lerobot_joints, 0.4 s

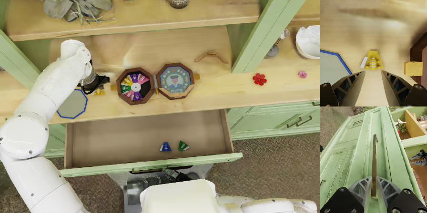R joints -96 -49 12 -78 -53 6 -48, 213 -1 66, 63 75 -19, 29 0 96, 9. L joints -9 -58 35 -59 -151 59 35, 553 256 247, 9 -1 -100, 0 -100 0, 29. Camera 89 35 1233, 34 -4 -94, -11 -99 0
{"right_j1.pos": -95.7, "right_j2.pos": -48.7, "right_j3.pos": 11.9, "right_j4.pos": -77.7, "right_j5.pos": -53.1, "right_j6.pos": 6.2, "right_j7.pos": -47.8, "right_grip.pos": 11, "left_j1.pos": -9.3, "left_j2.pos": -57.9, "left_j3.pos": 34.9, "left_j4.pos": -58.7, "left_j5.pos": -151.4, "left_j6.pos": 58.6, "left_j7.pos": 34.6, "left_grip.pos": 33}

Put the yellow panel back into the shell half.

{"right_j1.pos": -95.7, "right_j2.pos": -48.6, "right_j3.pos": 11.7, "right_j4.pos": -77.8, "right_j5.pos": -53.2, "right_j6.pos": 6.0, "right_j7.pos": -48.0, "right_grip.pos": 0, "left_j1.pos": -9.3, "left_j2.pos": -60.2, "left_j3.pos": 37.7, "left_j4.pos": -55.9, "left_j5.pos": -150.9, "left_j6.pos": 59.4, "left_j7.pos": 31.2, "left_grip.pos": 34}
